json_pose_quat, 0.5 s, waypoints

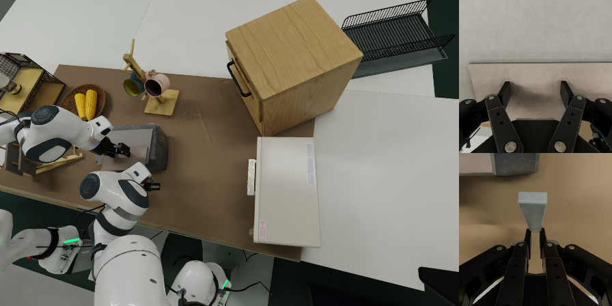R 331 -114 84, 18 3 -98, 18 -98 0, 14. L 430 48 137, 0 -1 -100, 19 -98 1, 71. Camera 255 -583 921, 30 20 -93, 20 -97 -15
{"right": {"position": [0.331, -0.114, 0.084], "rotation": [0.007, -0.992, -0.090, -0.090], "gripper": 0.014}, "left": {"position": [0.430, 0.048, 0.137], "rotation": [0.004, 0.995, 0.097, 0.001], "gripper": 0.071}}

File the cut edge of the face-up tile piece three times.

{"right": {"position": [0.330, -0.118, 0.083], "rotation": [0.007, -0.991, -0.095, -0.090], "gripper": 0.000}, "left": {"position": [0.430, 0.049, 0.134], "rotation": [0.001, 0.995, 0.096, 0.001], "gripper": 0.070}}
